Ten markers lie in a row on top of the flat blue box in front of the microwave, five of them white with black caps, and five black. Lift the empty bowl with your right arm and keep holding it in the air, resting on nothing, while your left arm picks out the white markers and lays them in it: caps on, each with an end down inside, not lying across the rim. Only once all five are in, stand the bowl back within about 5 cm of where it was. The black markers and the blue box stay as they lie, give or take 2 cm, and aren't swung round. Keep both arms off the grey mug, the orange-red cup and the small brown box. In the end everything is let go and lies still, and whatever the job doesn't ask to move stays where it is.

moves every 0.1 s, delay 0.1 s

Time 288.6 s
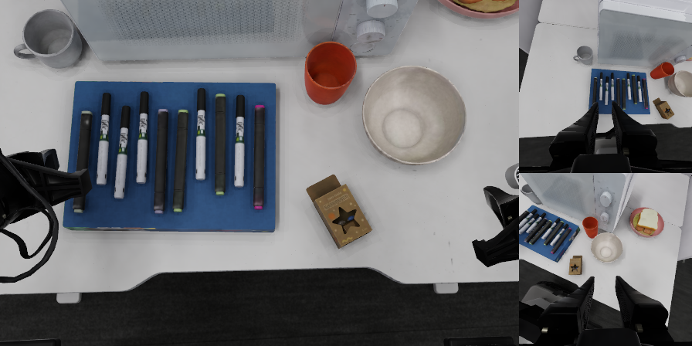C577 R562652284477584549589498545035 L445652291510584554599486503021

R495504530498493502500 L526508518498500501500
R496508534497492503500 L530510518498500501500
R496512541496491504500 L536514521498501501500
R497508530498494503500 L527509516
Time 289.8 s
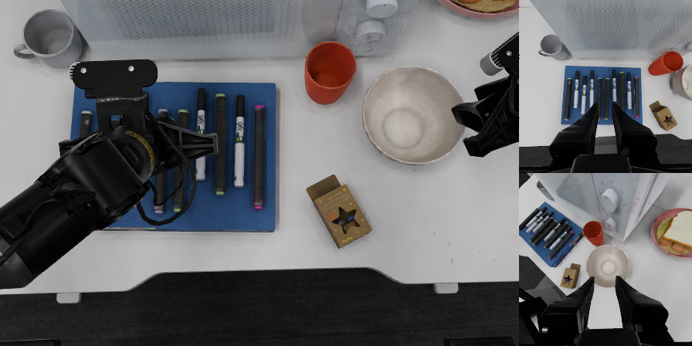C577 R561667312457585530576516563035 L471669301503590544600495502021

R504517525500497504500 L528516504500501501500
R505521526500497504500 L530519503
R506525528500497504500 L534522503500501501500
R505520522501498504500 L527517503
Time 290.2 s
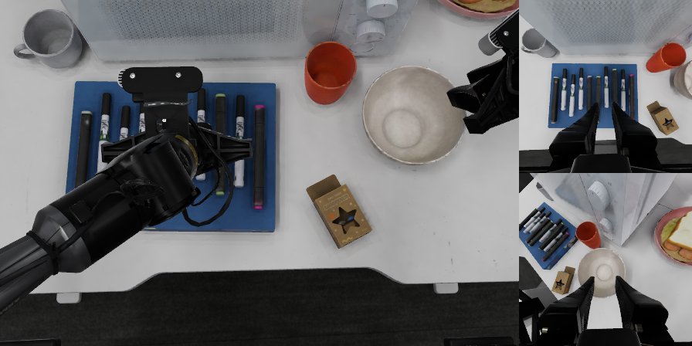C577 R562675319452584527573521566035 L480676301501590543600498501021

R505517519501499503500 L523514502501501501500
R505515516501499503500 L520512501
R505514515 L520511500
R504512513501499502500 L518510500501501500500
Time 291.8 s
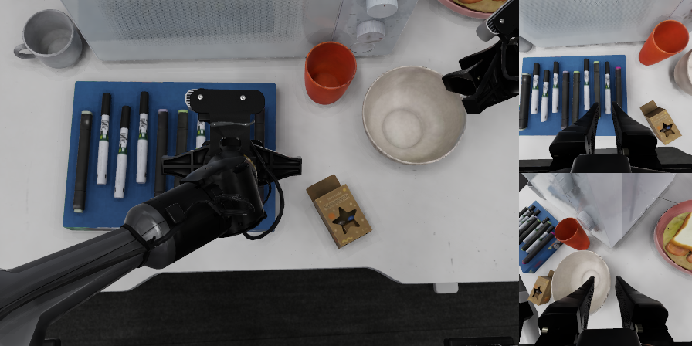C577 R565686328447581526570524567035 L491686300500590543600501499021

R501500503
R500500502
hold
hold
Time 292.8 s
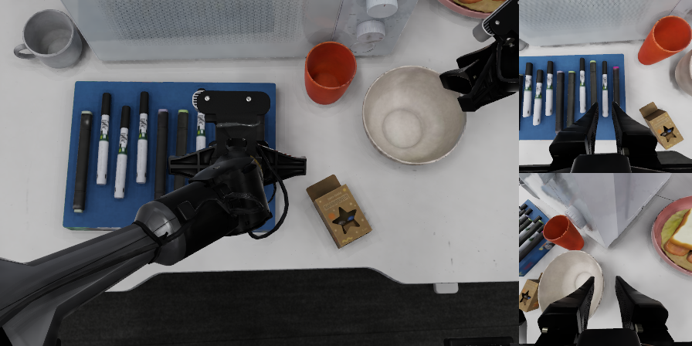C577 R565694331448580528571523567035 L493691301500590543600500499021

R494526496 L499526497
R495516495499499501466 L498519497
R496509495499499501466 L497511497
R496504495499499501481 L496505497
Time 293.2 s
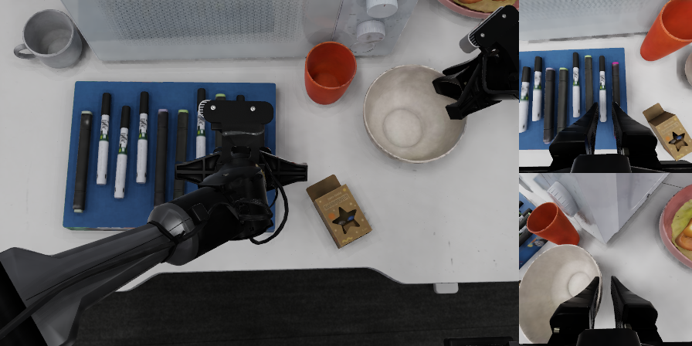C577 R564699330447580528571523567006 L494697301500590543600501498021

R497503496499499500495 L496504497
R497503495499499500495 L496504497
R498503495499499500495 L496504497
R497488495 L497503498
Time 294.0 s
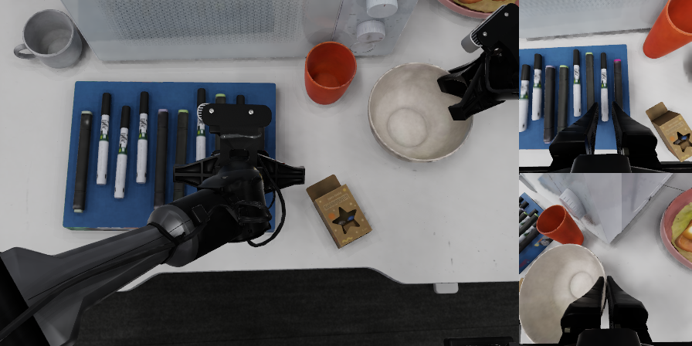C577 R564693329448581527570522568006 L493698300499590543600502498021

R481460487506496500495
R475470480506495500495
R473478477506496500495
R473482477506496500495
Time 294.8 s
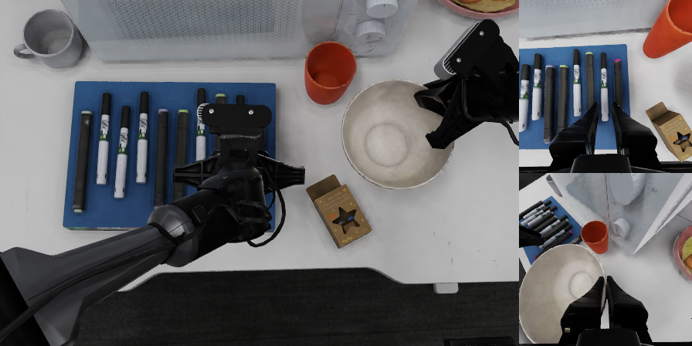C577 R551683318447580530564514576006 L493698300499590543600502498021

R487487493505499501495
R490487495504500501495
R491488497504500501495
R492488497504500501495
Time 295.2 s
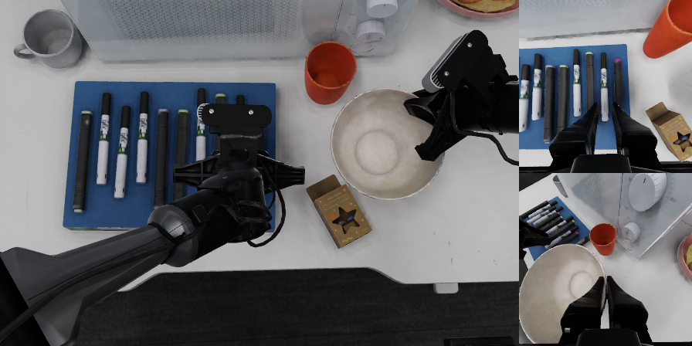C577 R547681315447579531562511577006 L493698300499590543600502498021

R492488497504500501495
R492488497504500501495
R493489498503500501495
R495490500
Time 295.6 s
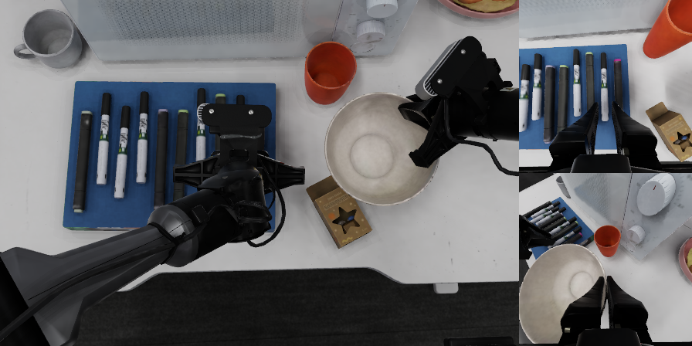C577 R545681313447579532562510578006 L493698300499590543600502498021

R497490502
R498491502
R498491502
R498491502
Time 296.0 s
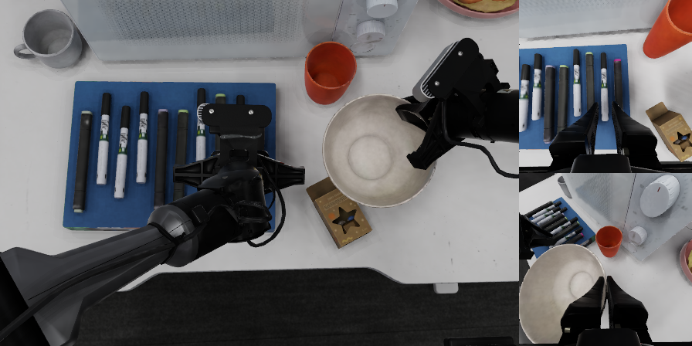C577 R545680313447578532561509578006 L493698300499590543600502498021

R499492502
R499495502
R499496502
R499497501
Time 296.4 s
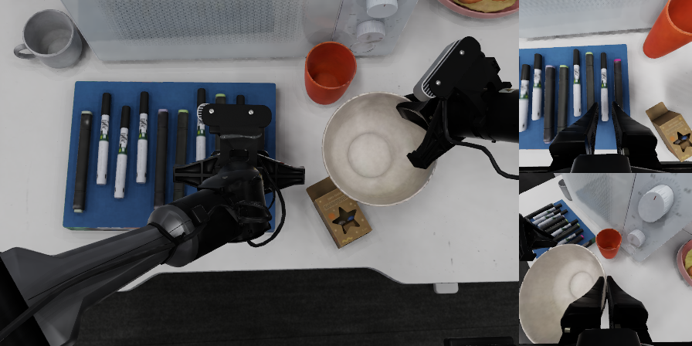C577 R545679313447578533562509578006 L493698300499590543600502498021

R500498501
hold
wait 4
L499508499
L499517497
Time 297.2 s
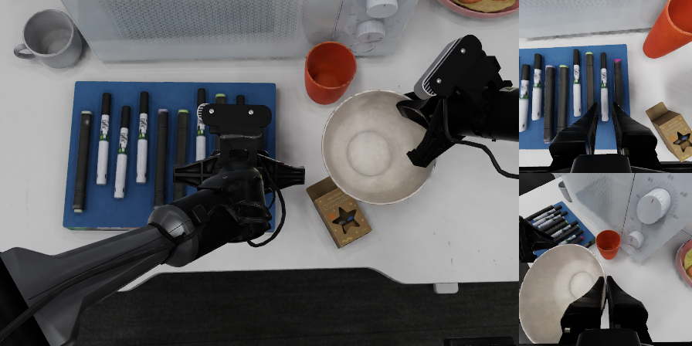C577 R545678313447577534562509578006 L493698300500590543600502498021

L499522497
L499524498
L499518499
L499511500
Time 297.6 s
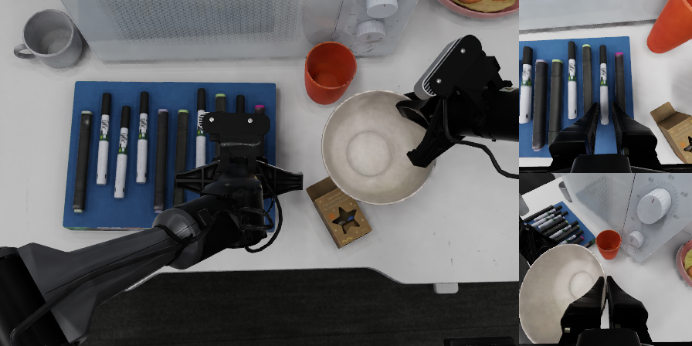C577 R545678313446577534562509578006 L492704299500590543600501498021

L499506500500500500478
L499504500500500500478
L498504499499500501488
L498504499499500501488
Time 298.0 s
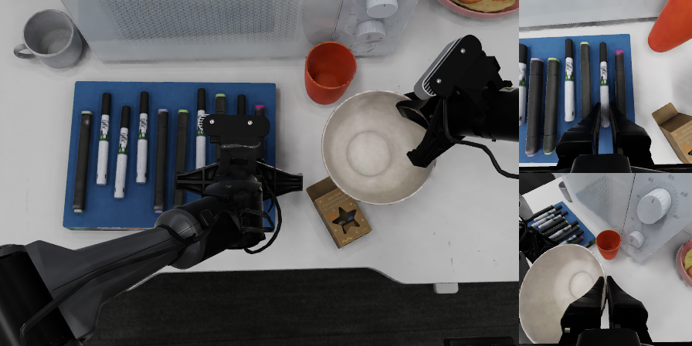C577 R545678313446577534562509578006 L493705299500590544600501498012

L498504499499500501488
L498481499499500499490
L499459499499500498490
L507443495499502491490
L513436494500504484490
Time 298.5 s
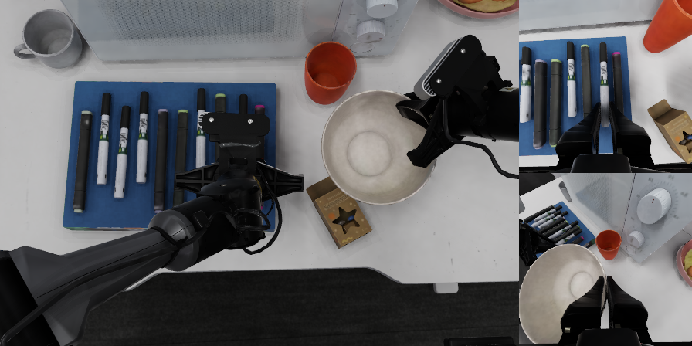C577 R545678313446577534562509578006 L494697298504591542600497496012

L525441490500505479490
L533447485499506478490
L541454481498507477490
L548456479499507476490
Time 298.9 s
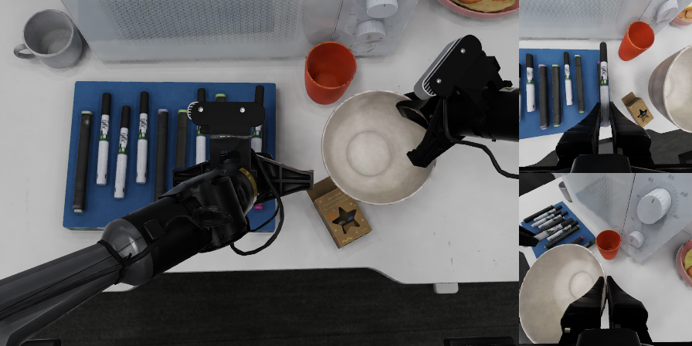C577 R545678313446577534562509578006 L501682293524589539597477492012

L552456477499508475490
L553455477499508474490
L551460481497507477490
L549466484496506479490
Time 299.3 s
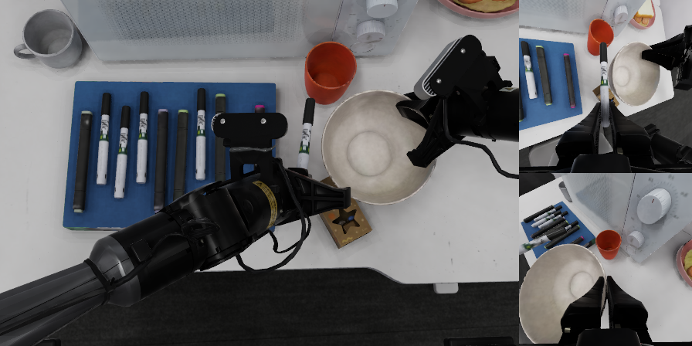C577 R545678313446577534562509578006 L516672285548582533588454486012

L543472487497505483490
L539485492491504490490
L535494495486503496490
L525496497488502499490
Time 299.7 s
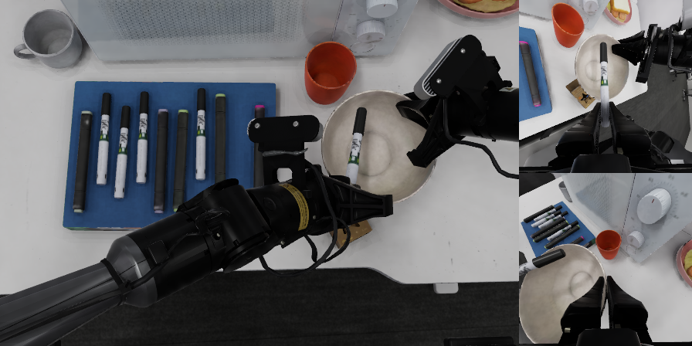C577 R545678313446577534562509578006 L529668282559578523581442488012

L518500498485501502490
L515501501484501503490
L511500501487501502490
L509500501487501501490
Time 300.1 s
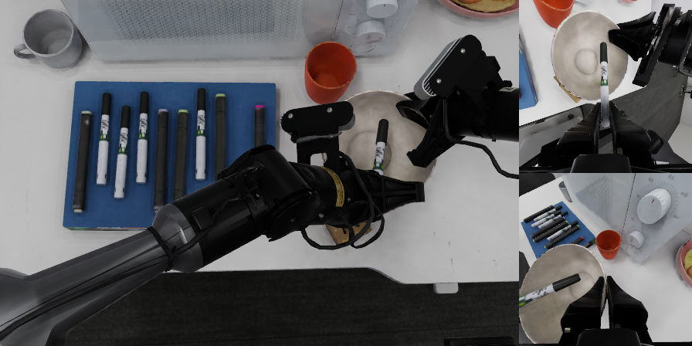C577 R545678313446577534562509578006 L534671281555583509583445497012

L509499500487501501490
L509498501487501501490
L506496500490501501490
L505496500490501501490
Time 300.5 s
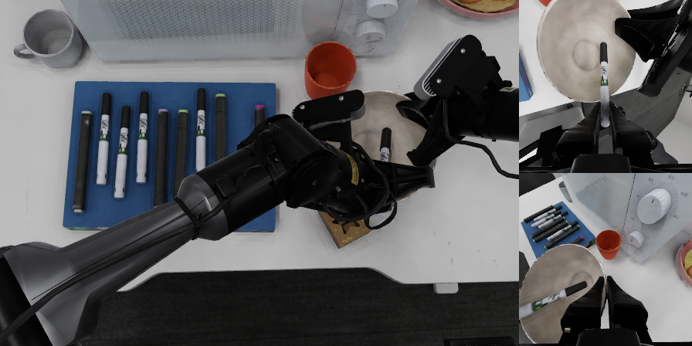C577 R545678313446577534562509578006 L537673281552585498585448505012

L506497501488500501490
L507498501486500501490
L505497500489500500490
L503495500493500499490
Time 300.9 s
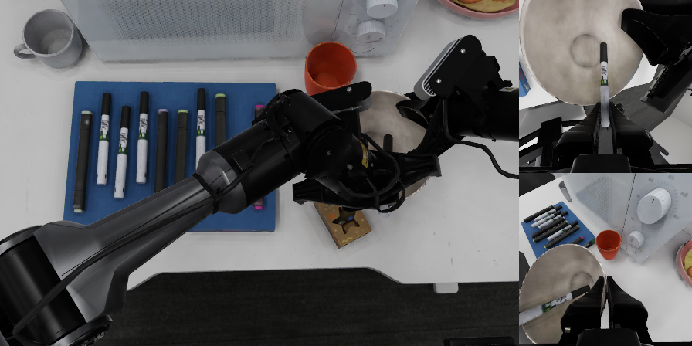C577 R545678313446577534562509578006 L538675282549586488587452511012

L502492499497500498490
L503490500
L502490500
L502490500
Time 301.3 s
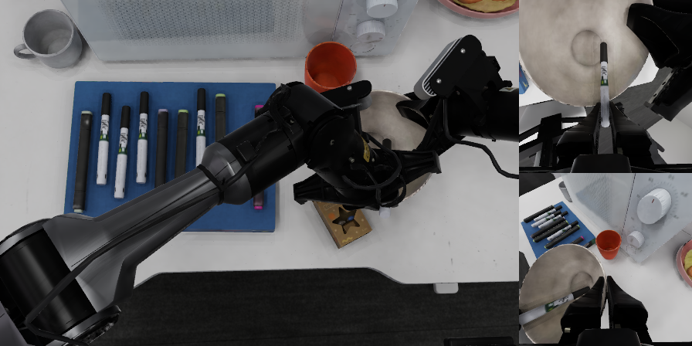C577 R545678313446577534562509578006 L538675281549586486587452512012

L501492500
L501494500
L501495500
L500496500
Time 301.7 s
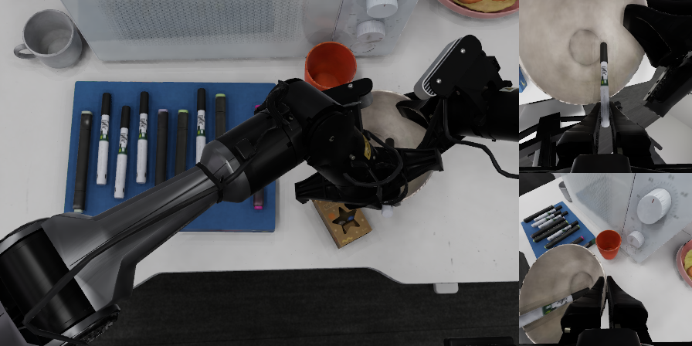C577 R545678313446577534562509578006 L539674281550585485586451512012

L500497500
hold
hold
hold
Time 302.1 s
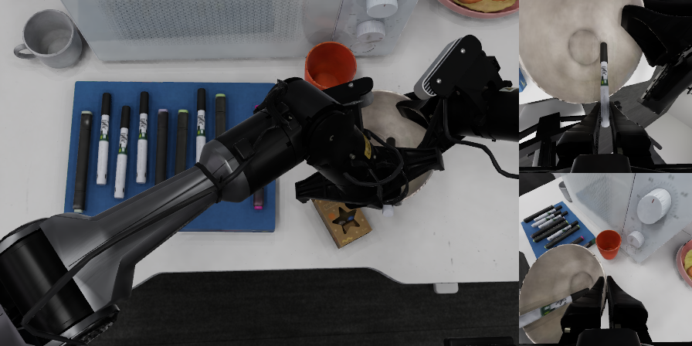C577 R545678313446577534562509578006 L539673281551585485586451512012

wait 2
L500501500500500500514
L500501500500500500509
L493492503502499500506
L486484505503498500500
R497500500 L473485509507499502500
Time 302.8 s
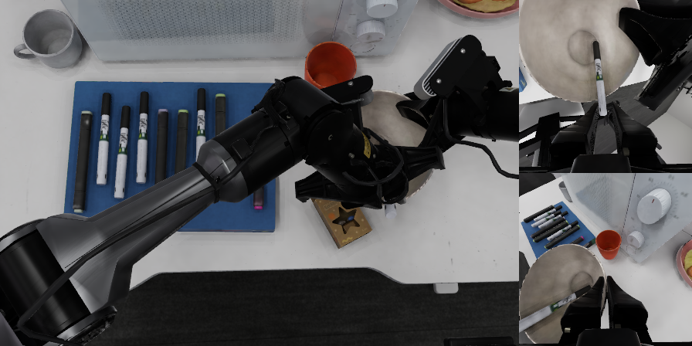C577 R545678313446577534562509578006 L538669282552584487585449512021

R494499500 L461493512510499506500
R492499500500499500495 L458501513511500508500
R492499501 L458508515513500509500
R493500502501499499495 L458511517514501510500
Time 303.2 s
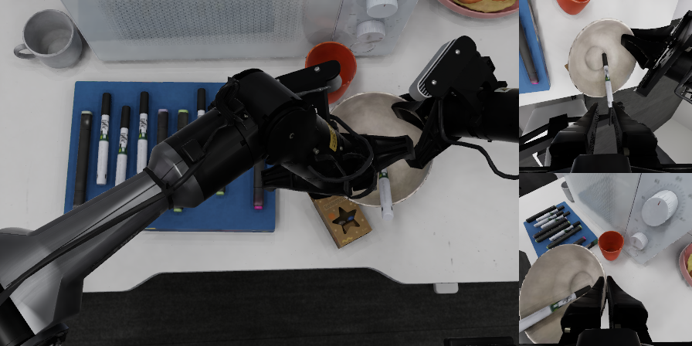C577 R542678313446577533560509579006 L526665285548588496588453508021

R493500503 L458512517514501510500
R493500503 L458512518514501510500
R493501503500500499495 L457512518514501511500
R493502502 L459512517514500511500
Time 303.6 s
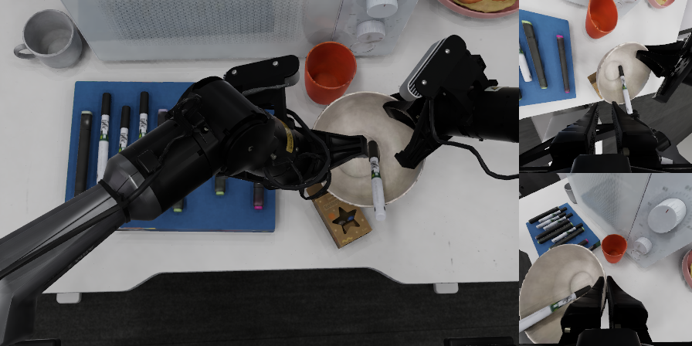C577 R540677313445577532559509580006 L512667290539592508592461502021

R493502502500499499495 L458514517514500512500
R493503502 L458515517514499512500
R494503503 L460516516512499511500
R494502503500499499495 L462520516512498511500
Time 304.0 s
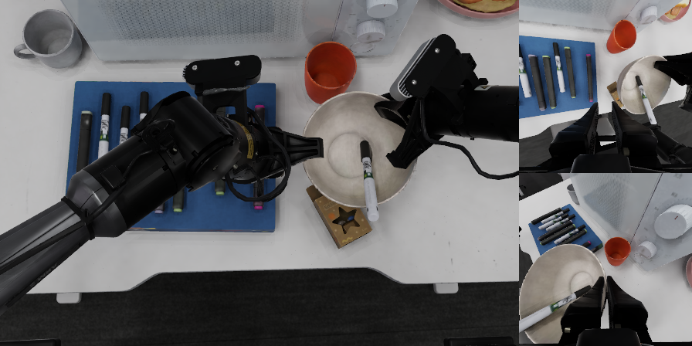C577 R537677313444577531558509581006 L499671295528594521596472498021

R493502503 L463525515513498512500
R494502503 L467526514512498512500
R493503502500499499495 L471531512512498512500
R494503502 L475535510511498512500
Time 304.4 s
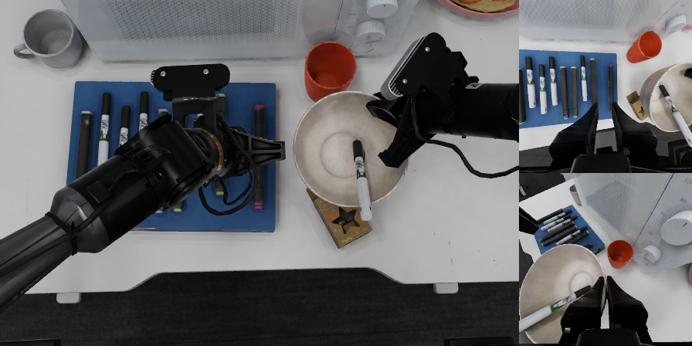C577 R534677313444577530557509582006 L487678299515593534599485498021

R494503502 L479535509510498511500
R496502503 L488526505507499507500
R497502503500500499495 L493526503503500506500
R498502503 L496526501501501505500
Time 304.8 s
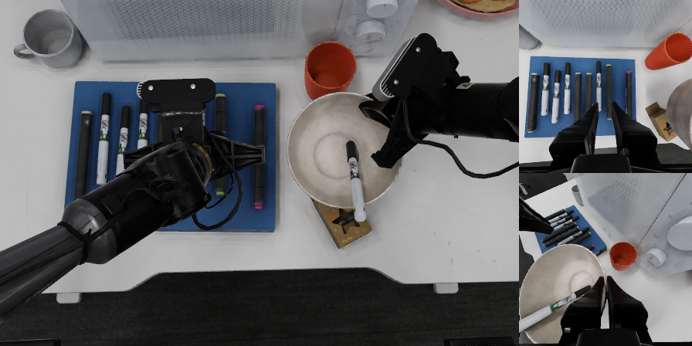C577 R532677313443577530556509583006 L481685302506590543600493502021

R498502503 L496527500500502505500
R498503502 L496526499500502505500
R498503502 L497522498500502504500
R499503502 L498520498500502504500
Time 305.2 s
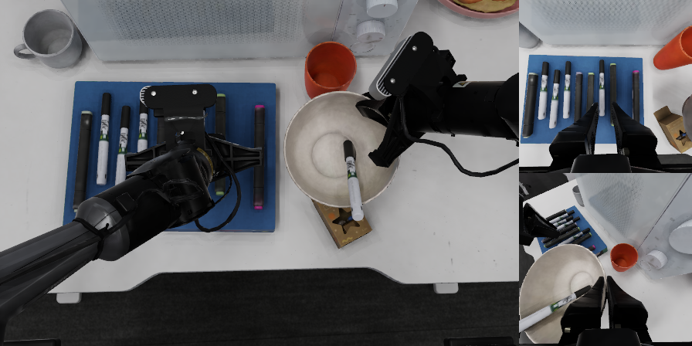C577 R531677313443577529555509583006 L480691303502590543600497502021

R499502503500500498495 L498518498499502504500
R499502503 L498518498499502504500
R499502503 L497518497499502504500
R499503502 L497517497500502503500
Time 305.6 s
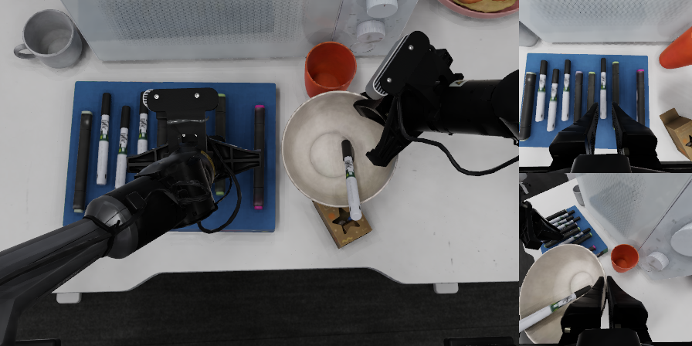C577 R531677313443577529555509583006 L479694303500590543600499503021

R500503502 L498514497500502503500
R501503502 L499512497499502502500
R501503502 L500510496499503502500
R501503502 L500509496499503502500
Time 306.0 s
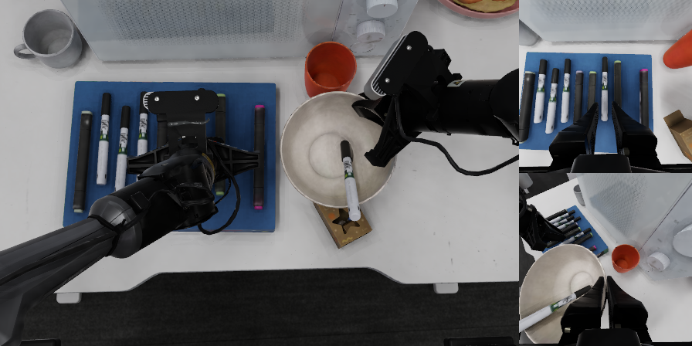C577 R530677313443577529555509583006 L479695303499590544600499503021

R501502502 L499509496499503502500
L499509496499503502500
L499508497499502502500
L500505498
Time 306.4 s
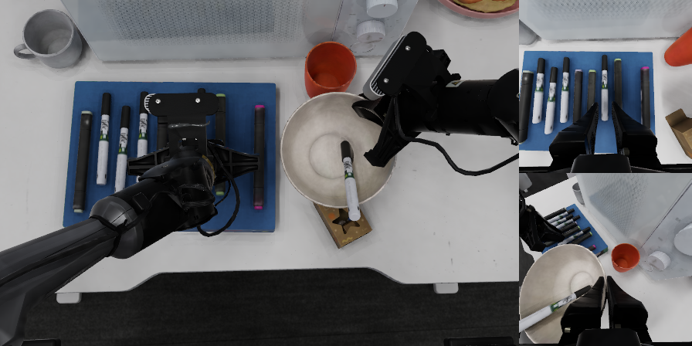C577 R531678313444578529555509583006 L479697303499590543600500502021

L500502499
hold
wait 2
L500509499
L499518498500502500500
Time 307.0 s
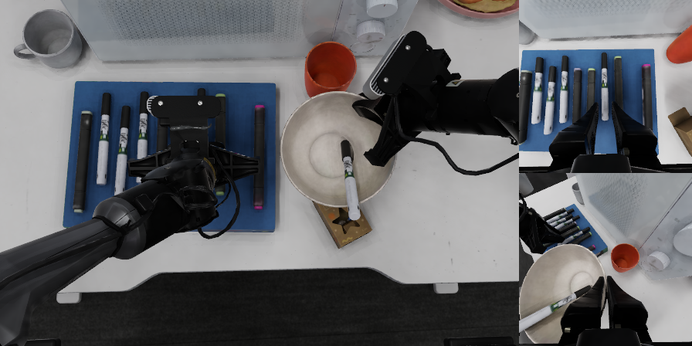C577 R531678313444578529555509583006 L479698302499590543600501501021

L499523498
L500522499
L501514501
L501508501
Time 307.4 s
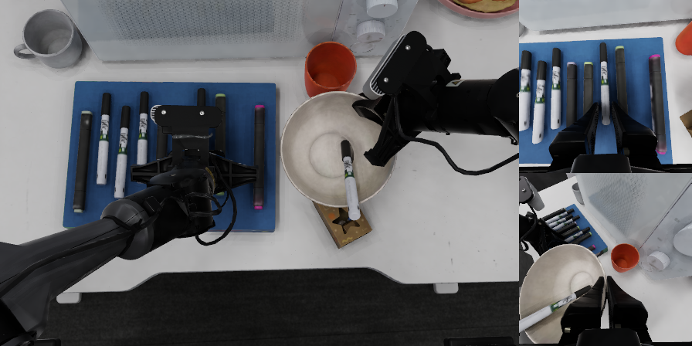C577 R531678313444578529555509583006 L478705302499590543600502498021

L500504501500499499478
L500503499500499500478
L498504499499498501488
L497504499499498501488
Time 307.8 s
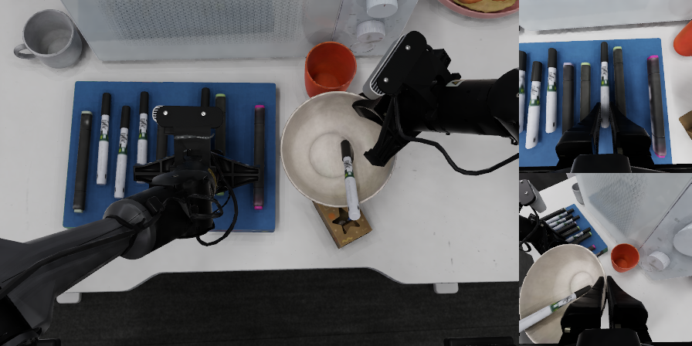C577 R531678313444578529555509583006 L479705302501590544600500498012

L497503499499499501488
L498481499499499499490
L499459498499499498490
L506443495500501490490
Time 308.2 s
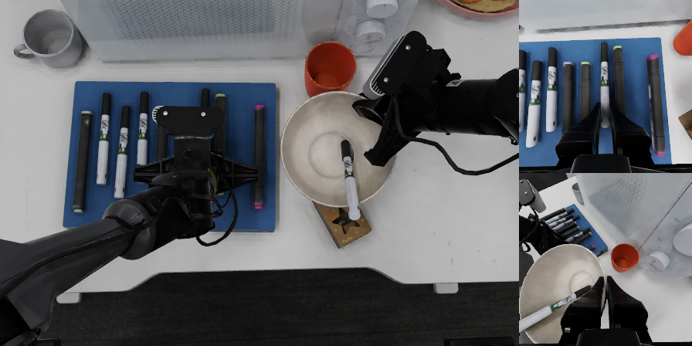C577 R531678313444578529555509583006 L479702301500591542600500498012

L514432495501502483490
L525437489501503478490
L533443484501504477490
L540450478500504476490
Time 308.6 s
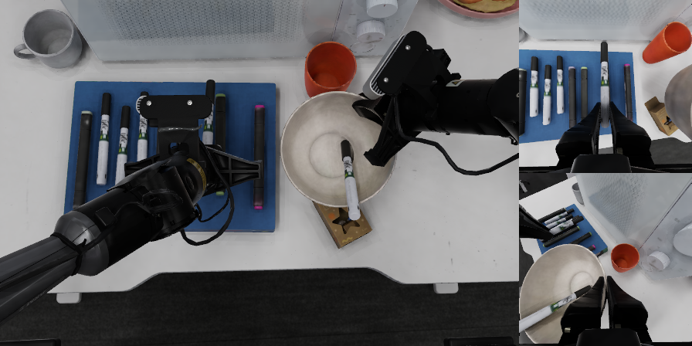C577 R531678313444578529555509583006 L484685297518590540598482497012

L546452476501505475490
L551452475501506474490
L552451475501506473490
L550457479500505476490
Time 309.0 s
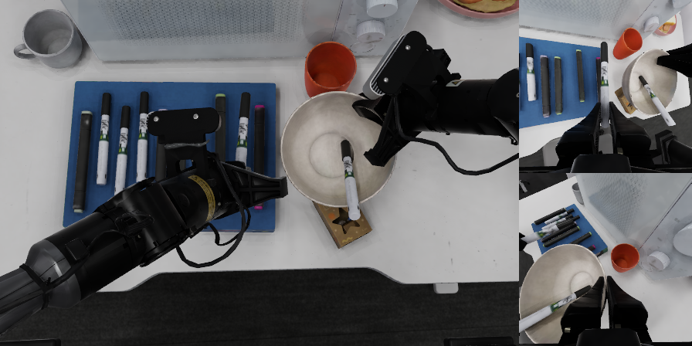C577 R531678313444578529555509583006 L498675288540584536591459493012

L548463482499504479490
L541468486499503483490
L537479491492502489490
L534488495487502494490
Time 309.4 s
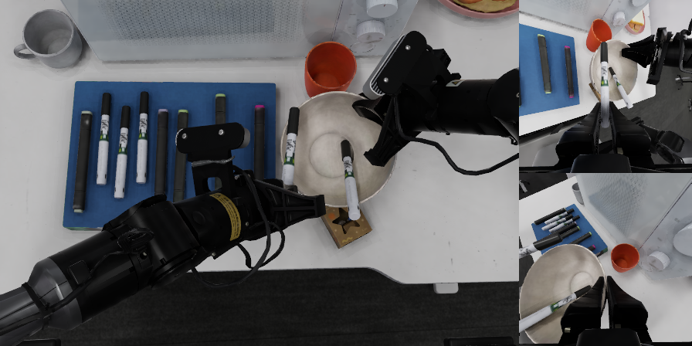C577 R531678313444578529555509583006 L511668282555578531583444494012

L524492497489502497490
L518496497486501499490
L515498500485500500490
L512496502488500499490
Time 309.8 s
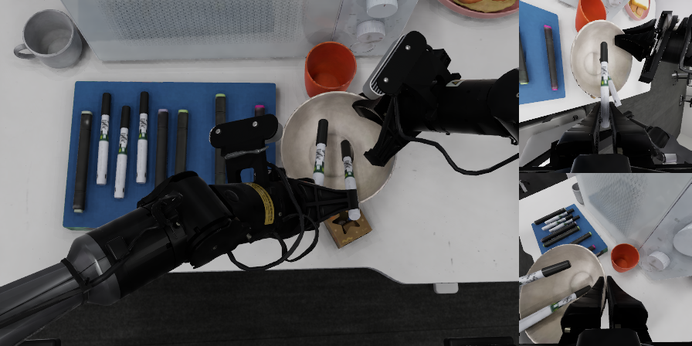C577 R531678313444578529555509583006 L518670280554582517583445503012

L510496501488501499490
L509496502488501499490
L509495502488501499490
L507493501491501499490
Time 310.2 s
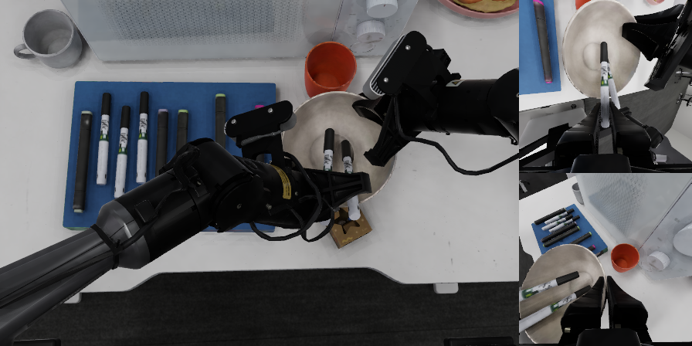C577 R531678313444578529555509583006 L520672280552585504584448512012

L507493501491501499490
L507494502490501499490
L508495502488500499490
L506494502491500498490
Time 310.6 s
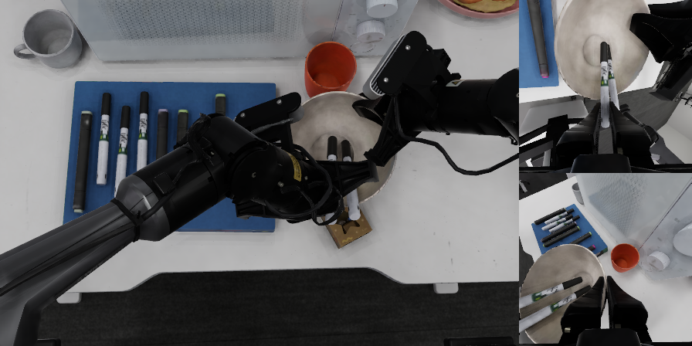C577 R531678313444578529555509583006 L522674280550586494586452518012

L504491501495501498490
L503488501499501497490
L503487502500501497490
L503488502501501497490
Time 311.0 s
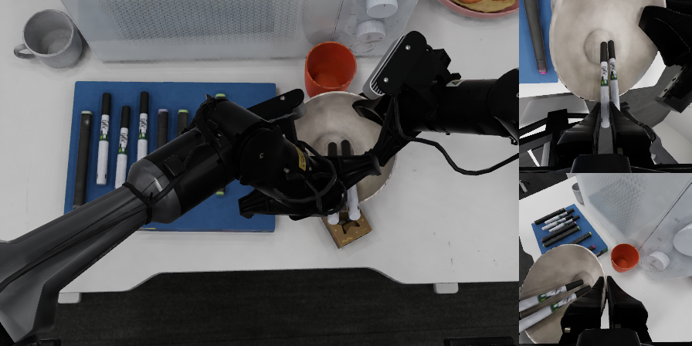C577 R531678313444578529555509583006 L522675280550586490586453521012

L503488502501501497490
L502490502
L501492501
L501494500
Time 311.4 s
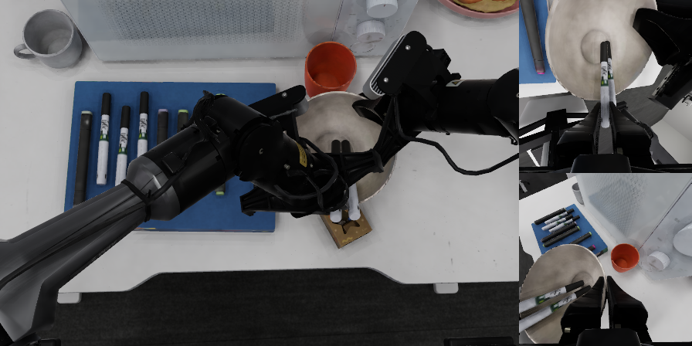C577 R531678313444578529555509583006 L523673280551585490585452520012

L501496500
L500497500
hold
hold
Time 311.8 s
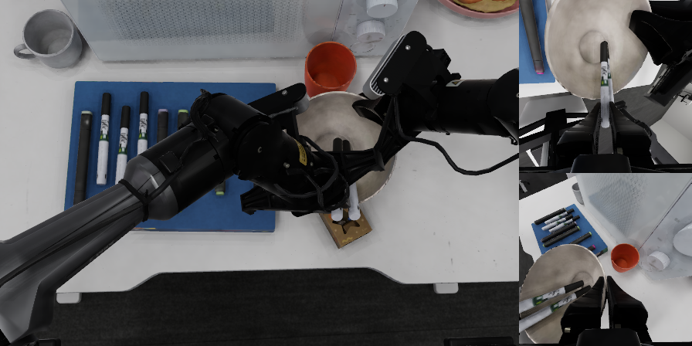C577 R531678313444578529555509583006 L523672280552585490585451520012

hold
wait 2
L500501500500500500514
L500501500500500500509
L492492502502499500505
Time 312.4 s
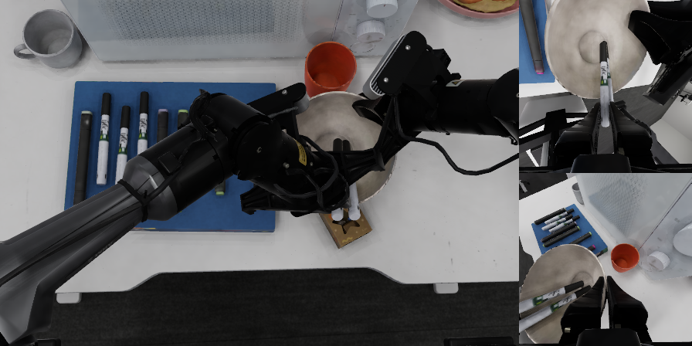C577 R531678313444578529555509583006 L523672280552585490585451520022

L485483503503499500500
R495500500500499500495 L471485507507499502500
R491500500500498500495 L460493510509500506500
R488500500 L456501512510501508500
